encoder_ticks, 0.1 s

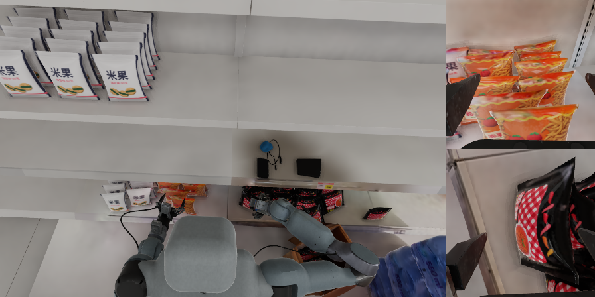R joints -28 21 -35 112 15 -35 -26, 429 -224 259, 39 26 -88, 91 -23 34, 95. L joints 102 -73 -32 -129 -13 13 2, 413 199 385, 95 -17 -27, -18 -98 1, 101. Camera -82 -36 1602, 55 0 -84, 4 -100 2
1728,2285,1646,3327,2221,1648,1752,95,3213,1214,1688,584,1896,2191,2066,101

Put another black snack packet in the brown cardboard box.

1740,2299,1647,3291,2219,1667,1728,92,3213,1214,1688,584,1896,2191,2066,101
